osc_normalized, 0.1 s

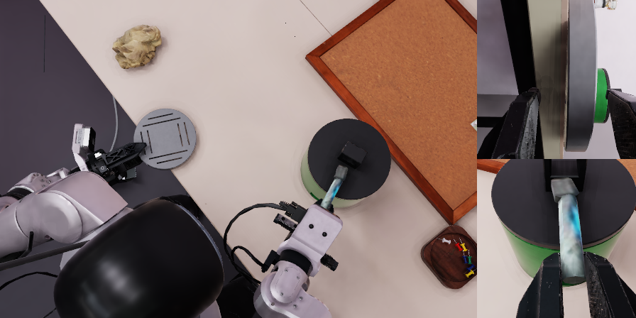R 262 -48 131, 82 32 -47, 36 -93 0, 13. L 97 233 4, 98 -18 -2, 2 0 100, 37. Camera 97 -49 931, 13 17 -98, 79 -61 0

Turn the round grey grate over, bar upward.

[0.000, 0.000, 0.000, 0.000, 0.000, 0.000, 1.00, 0.001, -0.001, 0.007, 0.000, 0.000, 0.000, 1.00]
